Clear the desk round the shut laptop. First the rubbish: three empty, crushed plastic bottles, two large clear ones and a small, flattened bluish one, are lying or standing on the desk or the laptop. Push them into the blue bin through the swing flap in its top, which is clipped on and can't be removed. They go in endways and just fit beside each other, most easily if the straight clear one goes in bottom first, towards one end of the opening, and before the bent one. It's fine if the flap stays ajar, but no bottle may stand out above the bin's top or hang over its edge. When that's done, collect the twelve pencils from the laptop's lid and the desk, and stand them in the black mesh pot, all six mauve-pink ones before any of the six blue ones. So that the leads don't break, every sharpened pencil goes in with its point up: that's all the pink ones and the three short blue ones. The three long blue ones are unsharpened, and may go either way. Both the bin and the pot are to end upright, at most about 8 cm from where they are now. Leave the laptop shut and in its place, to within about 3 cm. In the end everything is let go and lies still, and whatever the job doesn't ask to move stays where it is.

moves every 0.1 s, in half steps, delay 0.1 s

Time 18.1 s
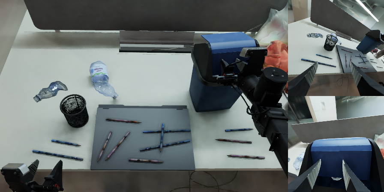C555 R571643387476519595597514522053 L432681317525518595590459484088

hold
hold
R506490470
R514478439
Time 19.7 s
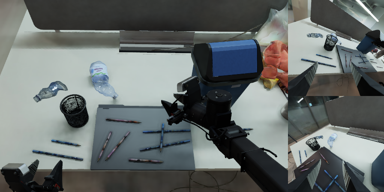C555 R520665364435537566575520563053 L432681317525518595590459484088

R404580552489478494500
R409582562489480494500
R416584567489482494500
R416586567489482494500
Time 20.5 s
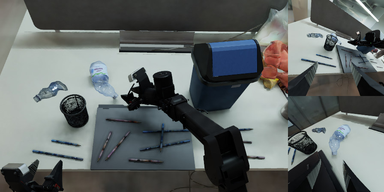C555 R485695391425549544560524576053 L432681317525518595590459484088

R477532513492494497500
R491516501496496499500
R499508496
R499506497
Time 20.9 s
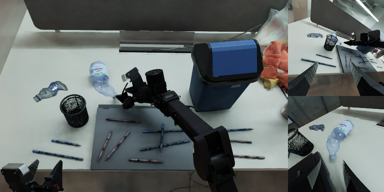C555 R482698393424551541559525577053 L432681317525518595590459484088

R499508496
R499510496
R499510496
R501508498
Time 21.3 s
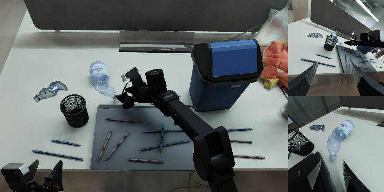C555 R482698393424551541558525577053 L432681317525518595590459484088

R501504498
hold
hold
hold
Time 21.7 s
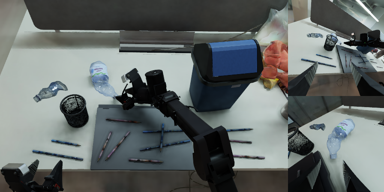C555 R482699392424551540558526577053 L432681317525518595590459484088

hold
R482518509500500500492
R463536517500500500492
R456550517498500499495
R458550513
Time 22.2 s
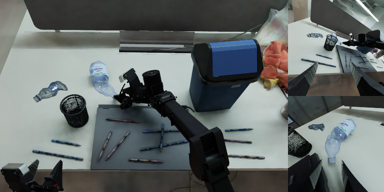C555 R478703394423550540557525578047 L432681317525518595590459484088

R478524509
R496506507
R502494507
R504496508
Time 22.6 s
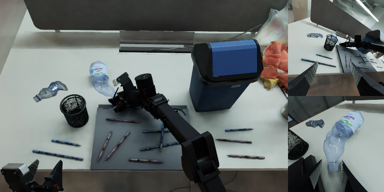C555 R473708395423551538556525579046 L432681317525518595590459484088

R503500505
R503502503
R503500503
hold
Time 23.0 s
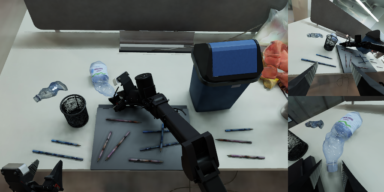C555 R474708395424551539557525578046 L432681317525518595590459484088

hold
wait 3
R500498500500500500460
R498500499500500500460
R500500500500500500468
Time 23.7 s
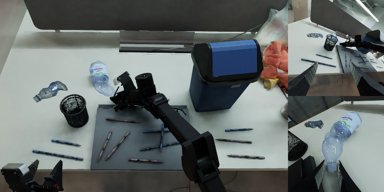C555 R474708396424551540558525578029 L432681317525518595590459484088

R500500500500500500476
R500498500500500500476
R500500500500500500476
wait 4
R501468498
R501436498
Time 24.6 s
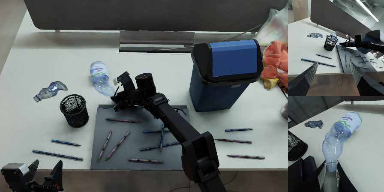C555 R474708395424552539558526578025 L432681317525518595590459484088

R523398489492512504490
R544370483491522508490
R563362481489534513490
R573374483487540514490
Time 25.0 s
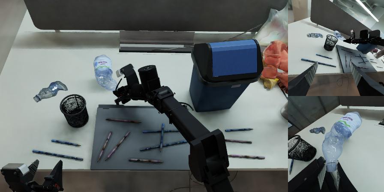C555 R479691392427553543564531570024 L432681317525518595590459484088

R579386478482542515490
R578386476483542518490
R577386473483542520490
R577388473483544520490
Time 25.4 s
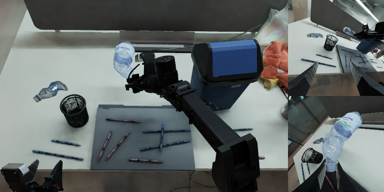C555 R493669388436552556576543548024 L432681317525518595590459484088

R579392472482544521490
R579396472484544522490
R579396472484544522490
R580396470486544523490
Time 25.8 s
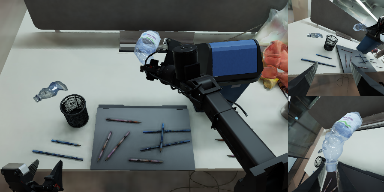C555 R509645383448550569579558518024 L432681317525518595590459484088

R580396470487542525490
R582392471489544526490
R582392471490544528490
R580396468490544528490
